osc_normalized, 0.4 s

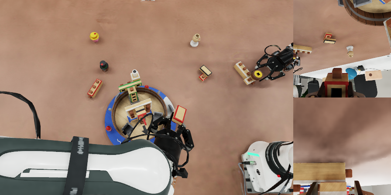R 401 -567 41, -44 75 -50, -86 -51 0, 55. L 113 -91 313, 78 -33 -54, 45 89 9, 32. Camera 0 1 849, 32 1 -95, 1 -100 0

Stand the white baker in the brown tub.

[-0.002, 0.005, 0.005, 0.000, 0.000, 0.000, 0.66, -0.018, 0.008, 0.019, 0.000, 0.000, 0.000, 0.99]
